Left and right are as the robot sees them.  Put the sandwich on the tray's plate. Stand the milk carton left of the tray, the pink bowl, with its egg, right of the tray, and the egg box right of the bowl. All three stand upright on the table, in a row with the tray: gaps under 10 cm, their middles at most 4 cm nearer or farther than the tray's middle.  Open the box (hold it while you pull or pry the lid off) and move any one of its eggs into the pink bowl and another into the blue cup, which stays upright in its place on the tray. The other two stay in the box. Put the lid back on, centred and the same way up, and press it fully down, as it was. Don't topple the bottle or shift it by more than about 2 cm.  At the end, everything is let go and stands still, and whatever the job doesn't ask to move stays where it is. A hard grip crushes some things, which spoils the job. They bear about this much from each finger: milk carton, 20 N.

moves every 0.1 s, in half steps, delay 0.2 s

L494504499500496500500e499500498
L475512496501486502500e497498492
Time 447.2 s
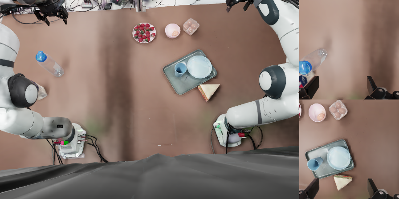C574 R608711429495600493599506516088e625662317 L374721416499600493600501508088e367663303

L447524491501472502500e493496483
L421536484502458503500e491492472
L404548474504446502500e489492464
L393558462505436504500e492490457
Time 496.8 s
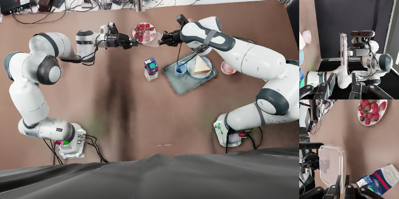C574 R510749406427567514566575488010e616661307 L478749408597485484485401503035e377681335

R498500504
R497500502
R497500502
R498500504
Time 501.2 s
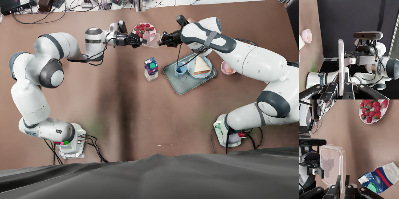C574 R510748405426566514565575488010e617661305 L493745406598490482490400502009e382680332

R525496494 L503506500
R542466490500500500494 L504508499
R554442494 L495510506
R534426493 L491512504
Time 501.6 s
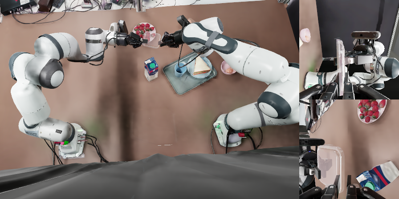C574 R511748404427567513566574488016e617661304 L493744406598489482490401503009e382680332

R508434494 L499508496
R497470500 L503502498
R500490503
hold
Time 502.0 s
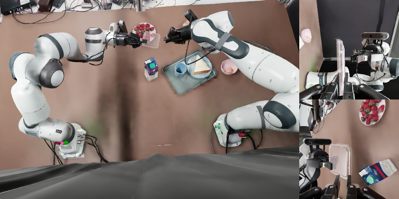C574 R518735403427567513566574488016e621660295 L493745406598490482490401502009e382680332

R501494502
R501494502
R501494502
R501496502
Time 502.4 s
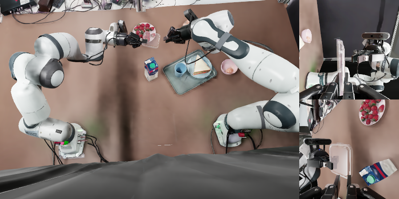C574 R518735403427567513566574488016e621660295 L493745406598490482490401502009e382680332

hold
hold
hold
R501500504e499500506
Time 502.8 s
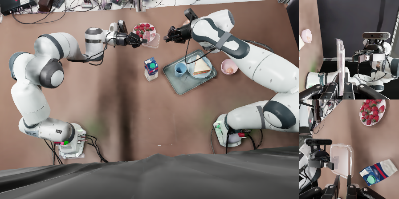C574 R518735404427567513566574488016e621660296 L493745406598490482490400502009e382680332

R499504520496500498500e494500523
R501514543489502495500e489500551
R503526571484504491500e483504580
R514538593482508485500e479510600
R523550606480510482500e476518609
R536570619480512478500e475530618
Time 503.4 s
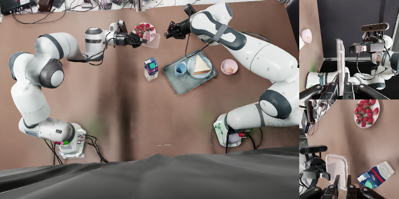C574 R520739414431571510569570480016e619661306 L493745406598490482490400502009e382680332

R553592629479516473500e473542626
R574610634478520469500e477556628
R588620629480522465500e478568623
R602630622484524463500e479576613
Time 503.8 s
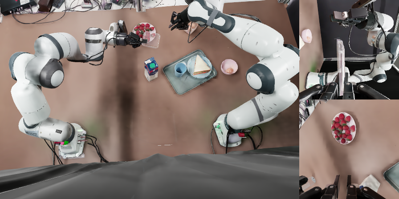C574 R528753436442582506575556465016e615666327 L493745406598490482490400502009e382680332

R612634612486524459500e482584603
R618632596489522459500e484586592
R616620582491522460500e486586578
R606602565495520462500e491578560
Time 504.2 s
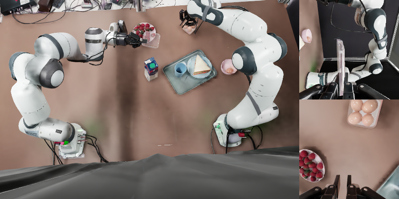C574 R554785463471596502579525443016e611684353 L493745406598490482490400502009e382680332

R588580549497516468500e493566546
R565558533498510477500e495550531
R538532520498506487500e495530518
R510510508e496512505
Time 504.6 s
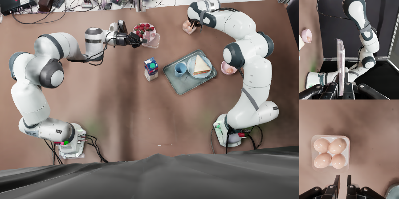C574 R576805475496600500574503432016e609698365 L493745406598490482490400502009e382680332

R496498501
hold
hold
hold
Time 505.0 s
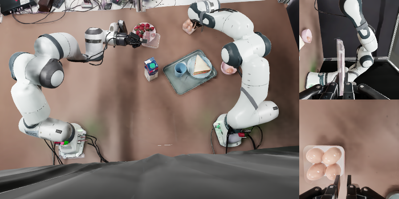C574 R579808477500600499572500431016e609702367 L493745406598490482490400502009e382680332

hold
hold
hold
hold
hold
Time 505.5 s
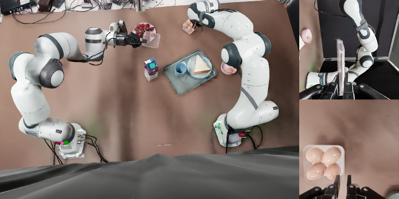C574 R579808477500600499572499431016e609702367 L493745406598490482490400502009e382680332

hold
R510514510
R520526518
R521528520501502502500
R511522512
R500514503
R498516501
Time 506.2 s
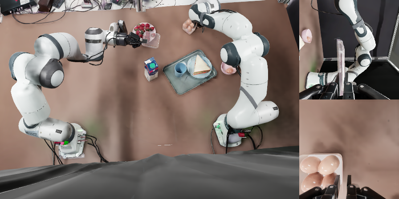C574 R583813480500600500571500430016e609706369 L493745406598490482490400502009e382680332

R500518503
R500514503
R500512503
R498512501
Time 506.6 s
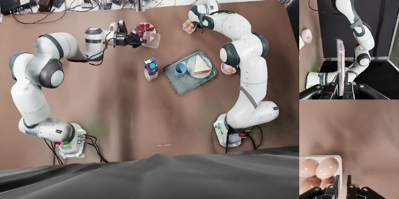C574 R583816480500600500571500430016e609707370 L493745406598490482490400502009e382680332

R498510501
R498504501500500500484
R498500501500500500484
R498500501500500500488
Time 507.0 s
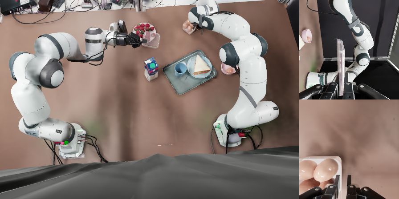C574 R583819480500600500571500430014e609709371 L493745406598490482490400502009e382680332

hold
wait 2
R500484500
R500464500
R502442499
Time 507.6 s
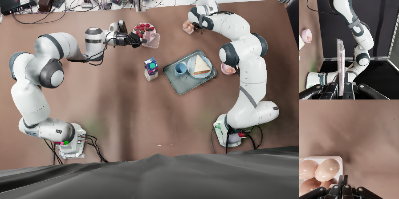C574 R583818480500600500571500430003e609709371 L493745406598490482490400502009e382680332

R500430497
R500458497
R500488497
R500506500
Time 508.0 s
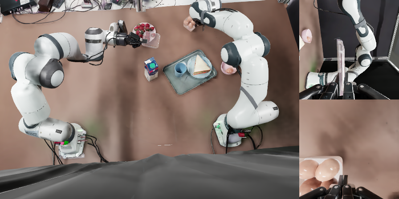C574 R583808480500600500571500430003e610705369 L493745406598490482490400502009e382680332

hold
R498492501
R500492500
R502496499
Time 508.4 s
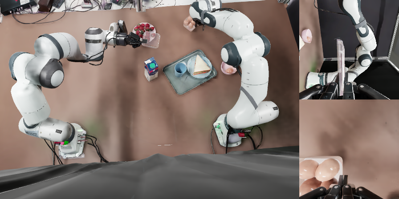C574 R583808480500600500571500430003e610704369 L493745406598490482490400502009e382680332

hold
hold
R510498500e504496499
R538498498e517486496
R578496492500504500497e533472492
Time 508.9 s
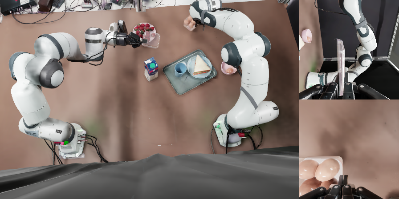C574 R583807480500600500571500430003e611703368 L493745406598490482490400502009e382680332

R618496484501506502497e547458484
R642494469501506502497e559446476
R659496452501506502497e564440465
R670496433501508502497e567438456
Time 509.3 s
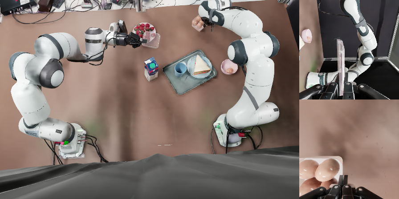C574 R602807478501600500569499428003e617697366 L493745406598490482490400502009e382680332

R676498414501508502497e567434446
R675500390501508502497e564434434
R663502374501510502497e556436427
R647504358501510502497e546440419
